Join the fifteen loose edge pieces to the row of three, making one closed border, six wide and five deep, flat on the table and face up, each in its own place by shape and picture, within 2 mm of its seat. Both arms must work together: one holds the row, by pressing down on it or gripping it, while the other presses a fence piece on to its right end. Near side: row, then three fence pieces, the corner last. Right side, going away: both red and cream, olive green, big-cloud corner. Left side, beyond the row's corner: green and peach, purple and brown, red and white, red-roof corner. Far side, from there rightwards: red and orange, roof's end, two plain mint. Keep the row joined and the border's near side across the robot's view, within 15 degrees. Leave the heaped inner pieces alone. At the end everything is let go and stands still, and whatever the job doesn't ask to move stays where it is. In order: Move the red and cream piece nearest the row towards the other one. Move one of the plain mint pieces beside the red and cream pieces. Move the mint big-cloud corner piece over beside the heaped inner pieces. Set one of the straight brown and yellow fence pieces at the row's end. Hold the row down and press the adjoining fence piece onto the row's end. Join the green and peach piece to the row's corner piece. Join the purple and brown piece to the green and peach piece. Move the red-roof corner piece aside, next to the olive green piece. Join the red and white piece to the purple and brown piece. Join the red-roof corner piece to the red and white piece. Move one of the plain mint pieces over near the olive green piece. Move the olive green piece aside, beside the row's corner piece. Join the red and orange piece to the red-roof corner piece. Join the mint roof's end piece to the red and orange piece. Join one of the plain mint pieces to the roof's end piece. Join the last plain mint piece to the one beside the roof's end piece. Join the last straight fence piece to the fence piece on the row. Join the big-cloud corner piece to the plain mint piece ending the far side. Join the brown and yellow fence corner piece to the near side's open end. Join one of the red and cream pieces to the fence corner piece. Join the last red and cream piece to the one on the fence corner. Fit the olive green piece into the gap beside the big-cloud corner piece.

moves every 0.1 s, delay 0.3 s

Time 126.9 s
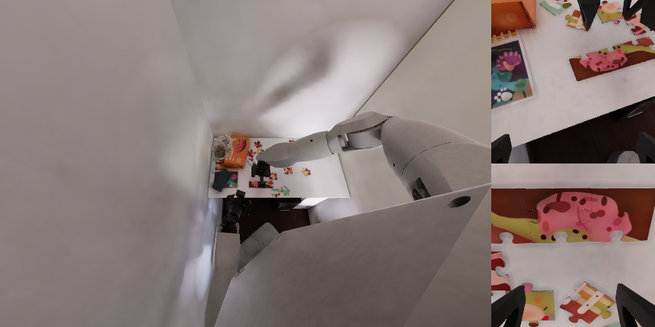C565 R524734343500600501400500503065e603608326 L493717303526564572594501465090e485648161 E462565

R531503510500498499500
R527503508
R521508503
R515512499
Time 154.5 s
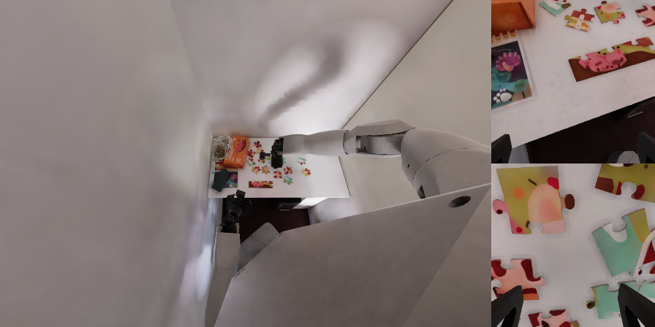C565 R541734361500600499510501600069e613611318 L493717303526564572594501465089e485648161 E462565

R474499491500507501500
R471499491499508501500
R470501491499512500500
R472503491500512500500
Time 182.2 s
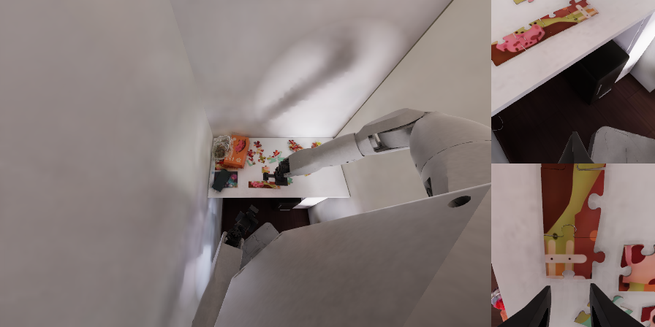C565 R548735329500600498503502600028e621601321 L510719283546564561579501439000e467644151 E462565

L504487497
L505487499
L505487500
L505487499
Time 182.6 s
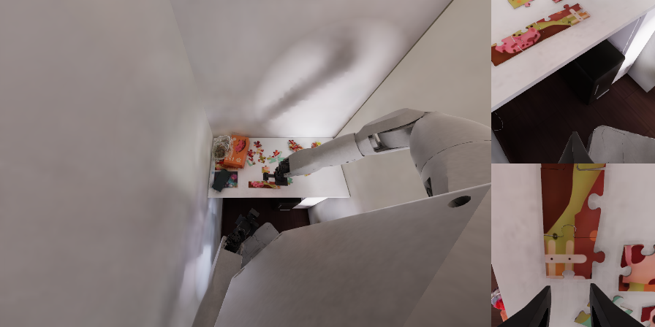C565 R548735329500600498503502600028e621601321 L510717279547564561579501438000e465642147 E462565

L505487499
L505489501
L505490504
L505490507
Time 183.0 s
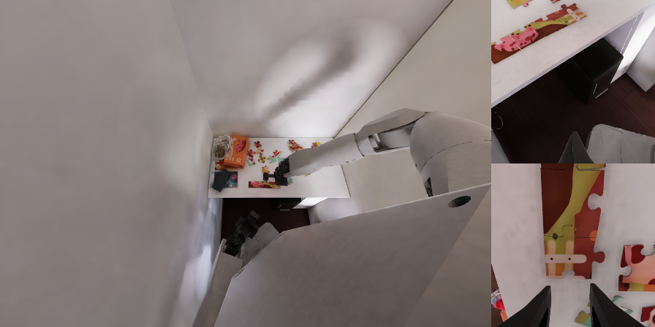C565 R548735329500600498503502600028e621601321 L510715277547564561579501438000e465641144 E462565

L505490507
L503493505
L502495503
L502496503
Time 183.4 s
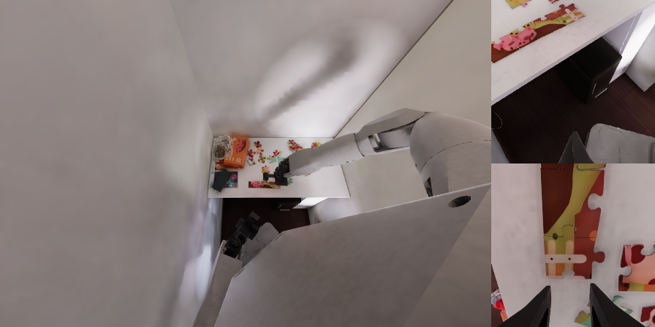C565 R548735329500600498503502600028e621601321 L510714276547563561579501438000e465641143 E462565

L502497502
L501498501
hold
hold
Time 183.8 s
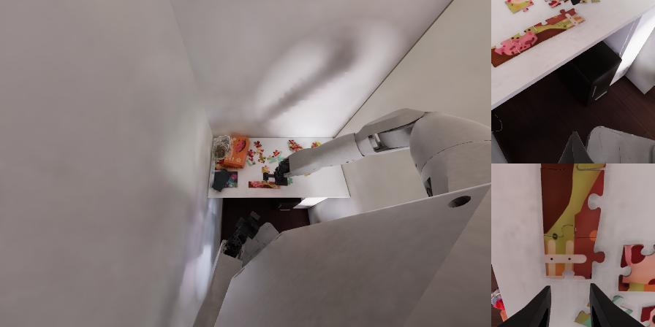C565 R548735329500600498503502600028e621601321 L511713277547562562579501439000e465641143 E462565

R492499512500492500538
R484499525500484500538
R483496526502489501524
R486494517502481502505
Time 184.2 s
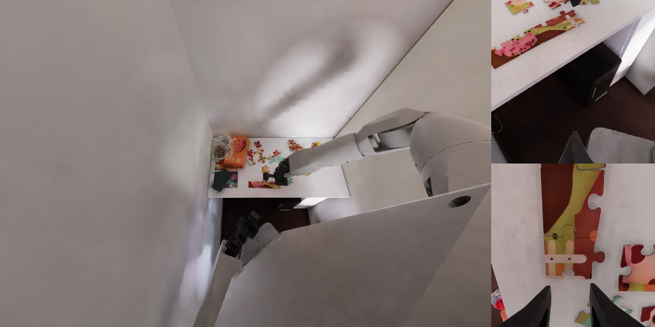C565 R549735329501600497499503600042e620600323 L511713277548562562579501438000e465641144 E462565

R495497503500467501500
R502500499500462500500e496495505
R497497504501462502500e499497502
R498498502500461502500
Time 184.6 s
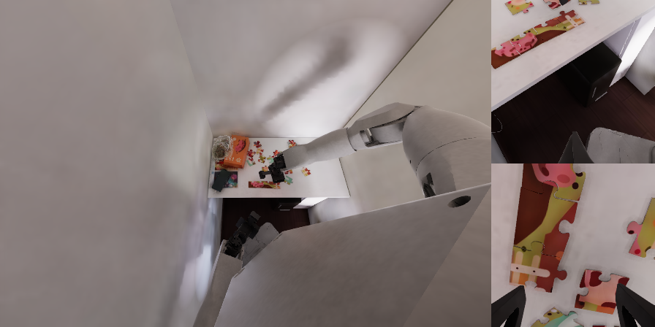C565 R544735336501600498466502594065e615599327 L511713277548562562579501439000e465641144 E462565

R504500497499461499500
R491498515501473500500
R477496531501484501500e489508500
R471495539502487501500e487512497
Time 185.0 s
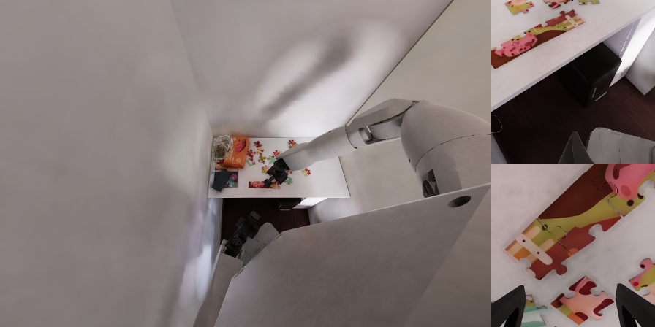C565 R547736334501600498421503561065e613598329 L511713277548562562579501438000e465641144 E462565

R479500531500486500500
R490506520499485498500
R490504518500487499500
R489503516500490500500e492513493
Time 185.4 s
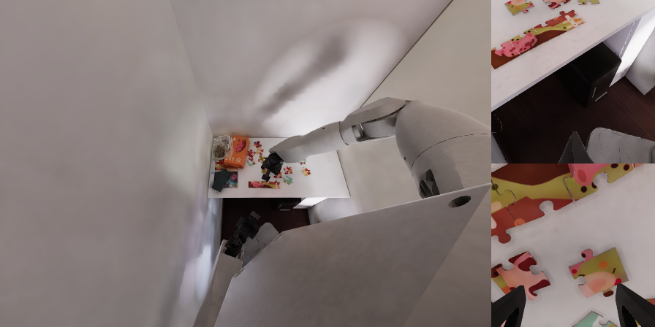C565 R535733350499600500409499541065e607599330 L511713277548562562579501439000e465641144 E462565

R491505514500491500500e495516490
R496512508500490500500
R507519495499490497500
R505512494499494498500
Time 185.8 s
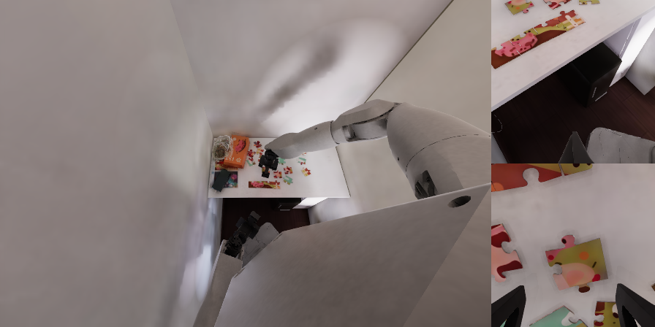C565 R529733359498600501404498527065e602602330 L511713277548562562579501438000e465641144 E462565

R499505500500495500500e500509492
R499504502500494501500e501509492
R504508499500494500500
R509511493499493498500
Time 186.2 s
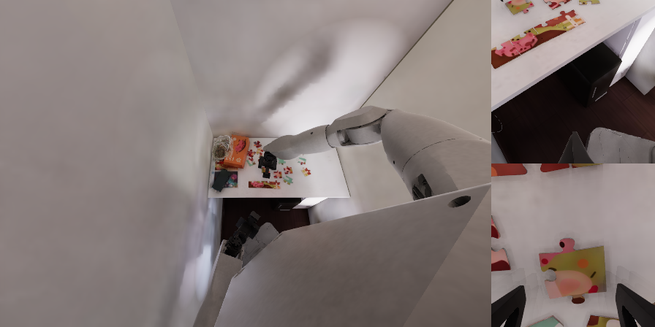C565 R531739357501600500401501515065e600606328 L511713277548562562579501438000e465641144 E462565

R507511494499493498500
R501508498500494500500
R501504499500496500500e500505495
R501501498e502503496
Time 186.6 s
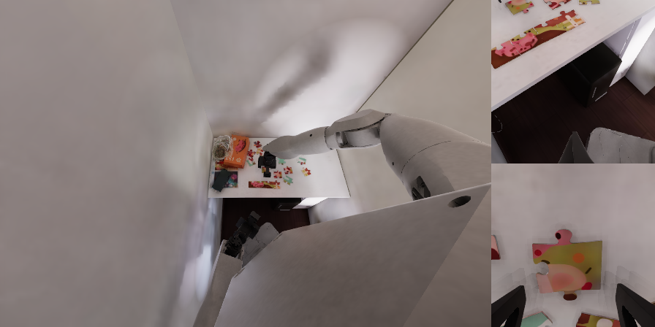C565 R533742357502600500400502506065e599608327 L511713277548562562579501438000e465641144 E462565

R503501497
R505502497
R503501498
R503501498
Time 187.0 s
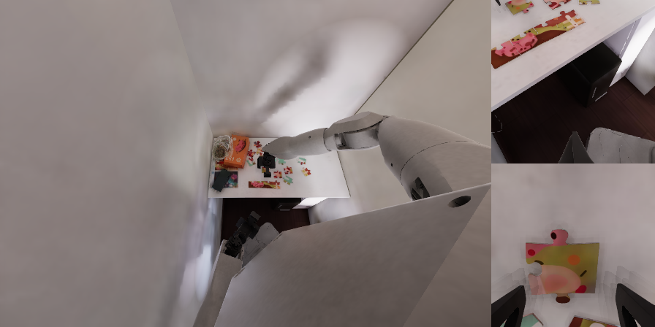C565 R531742358501600501400501503065e599609326 L511713277548562562579501438000e465641144 E462565

R502500498
R502500499
hold
hold
hold
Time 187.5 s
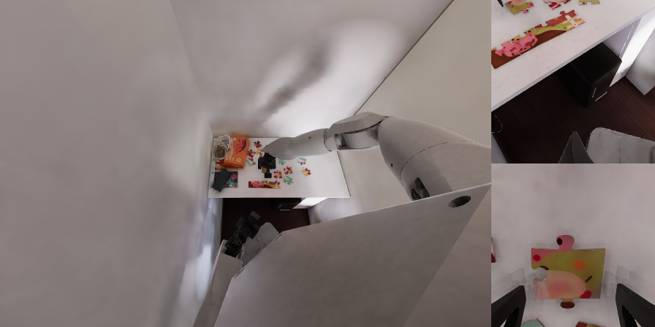C565 R532743357501600501400501503065e599609326 L511713277548562562579501438000e465641144 E462565

R501502500
R501505500
R502507499
R500507497
R499506498
R499503499
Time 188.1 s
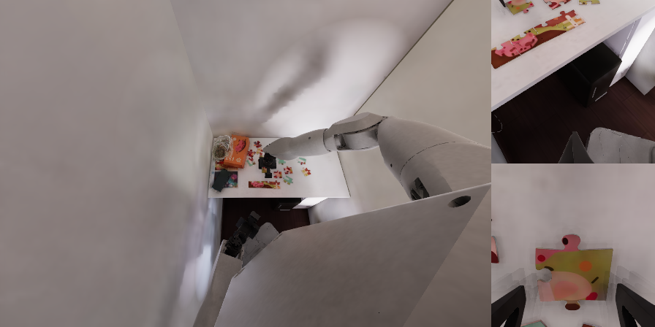C565 R533744358502600501400502503065e598610326 L511713277548562562579501438000e465641144 E462565

hold
hold
hold
R499500499500500500495
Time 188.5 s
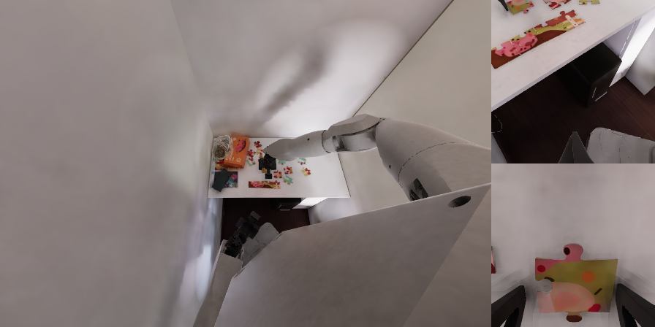C565 R533746357502600500400502503065e598611325 L511713277548562562579501438000e465641144 E462565

R499500499500500500495
R499500499500500500492
R499500499500500500492
R499500499500500501492
R500500499500500501492
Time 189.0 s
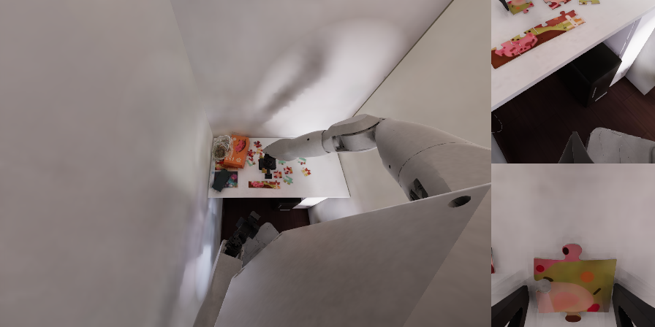C565 R533746357502600500400502503058e598611325 L511713277548562562579501438000e465641144 E462565

R500500499500500501492
R499500499500500500492
R499500499500500500495
R499494502500500501506
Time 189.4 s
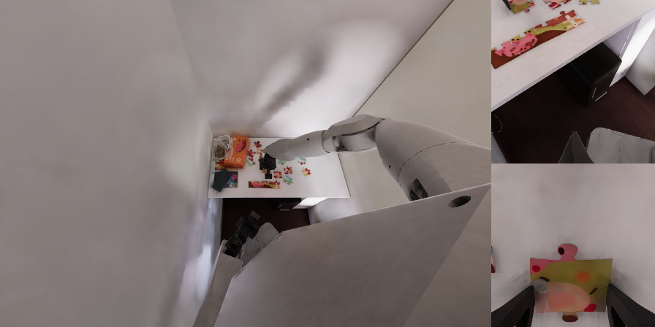C565 R533746357502600500400502503051e597611325 L511713277548562562579501438000e465641144 E462565

R498488505
R488476499
R481466493
R470472489
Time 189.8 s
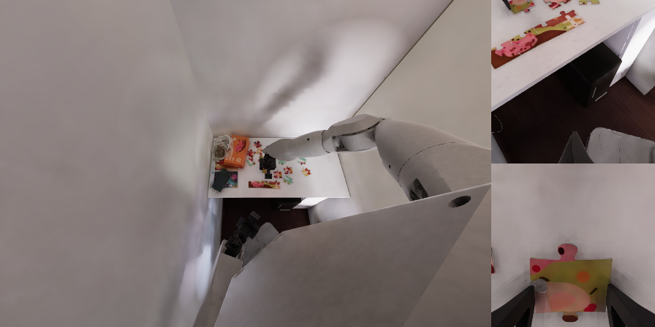C565 R533745356501600499400501502051e598610326 L511713277548562562579501438000e465641144 E462565

R465483488501501501500
R468492485
R465495480
R469497482
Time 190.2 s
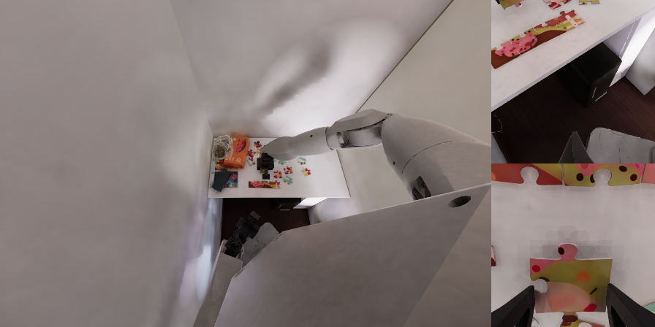C565 R526736354503600501400503503051e599608327 L511713277548562562579501438000e465641144 E462565

R474497487
R481503491500501501500
R487507495
R491508497
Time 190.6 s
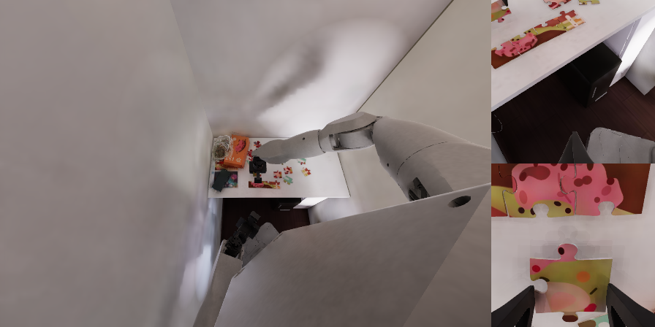C565 R515736346502600500400502503051e593611327 L511713277548562562579501438000e465641144 E462565

R494507497
R497506498
R498505499
R499505500
